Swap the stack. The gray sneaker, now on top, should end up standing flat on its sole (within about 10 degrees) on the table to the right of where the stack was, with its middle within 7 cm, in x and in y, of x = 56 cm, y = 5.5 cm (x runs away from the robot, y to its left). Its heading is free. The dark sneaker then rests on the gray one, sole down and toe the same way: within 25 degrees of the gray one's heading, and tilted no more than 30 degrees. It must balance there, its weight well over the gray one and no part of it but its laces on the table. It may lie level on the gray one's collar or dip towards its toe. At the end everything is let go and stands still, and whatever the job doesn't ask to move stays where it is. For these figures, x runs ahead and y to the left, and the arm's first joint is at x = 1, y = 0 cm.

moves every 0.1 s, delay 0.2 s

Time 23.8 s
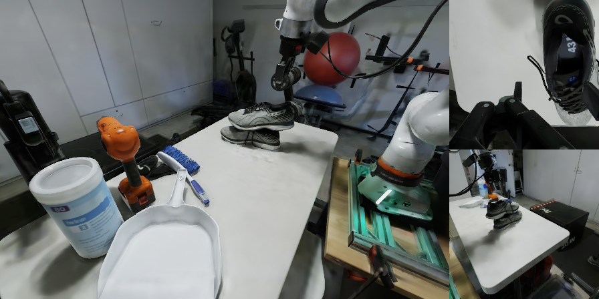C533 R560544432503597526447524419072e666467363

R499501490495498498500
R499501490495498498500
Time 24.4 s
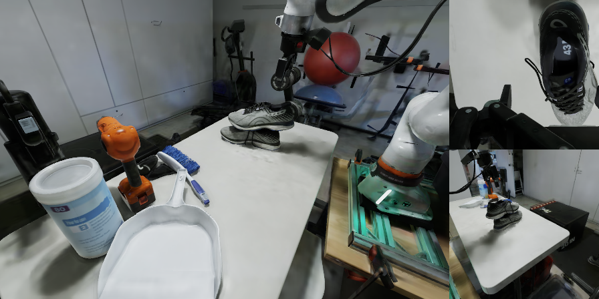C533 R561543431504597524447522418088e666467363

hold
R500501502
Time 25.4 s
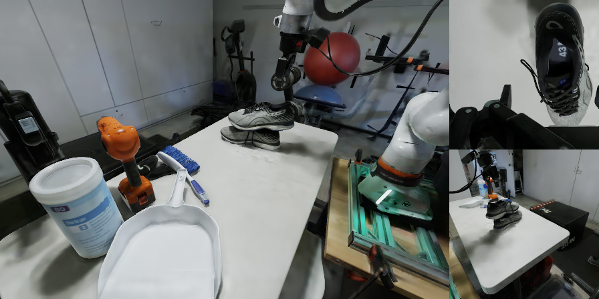C533 R560543429505598521449521416088e665467364

hold
hold
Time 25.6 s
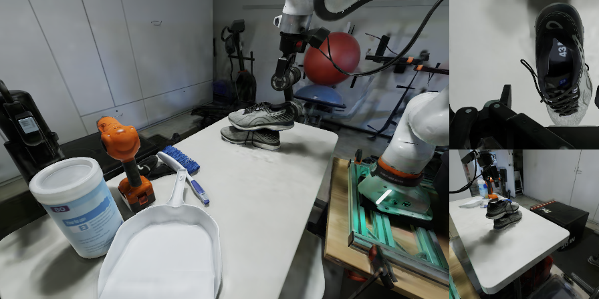C533 R560543429505598521449521416088e665467364

hold
hold
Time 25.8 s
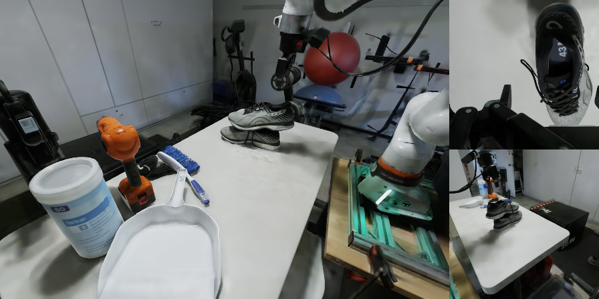C533 R560543429505598521449521416088e665467364

hold
hold
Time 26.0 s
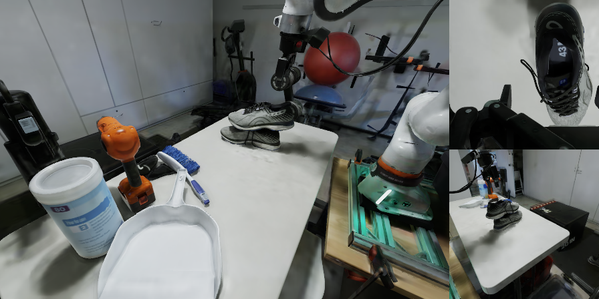C533 R560543429505598521449521416088e665467364

hold
hold
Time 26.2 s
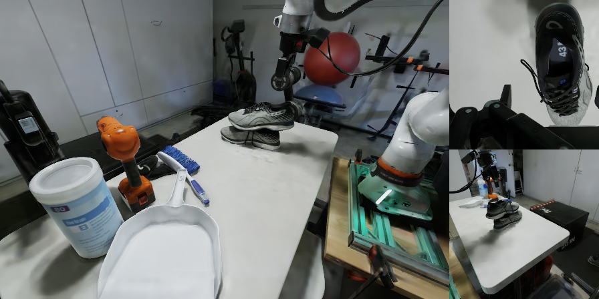C533 R560543429505598521449521416088e665467364

done
